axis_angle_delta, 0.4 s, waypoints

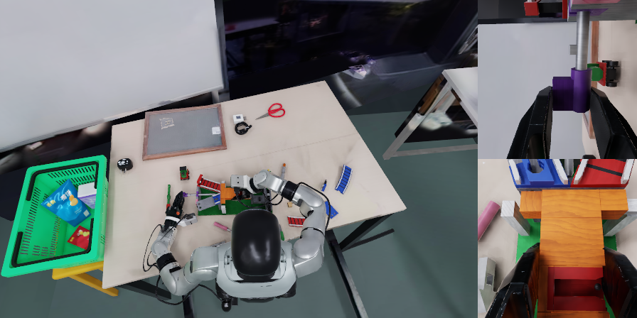R 294 74 72, -1 71 -71, 100 2 0, 44. L 288 278 79, 97 -25 0, 1 1 -100, 27. Camera -153 31 1095, 51 2 -86, -1 -100 -2

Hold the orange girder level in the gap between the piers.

right position: 0.0 0.0 0.0; rotation: -0.58 0.02 0.82 0.1; gripper: 0.0
left position: 0.0 -0.7 0.0; rotation: 0.27 0.95 0.18 0.4; gripper: 0.0
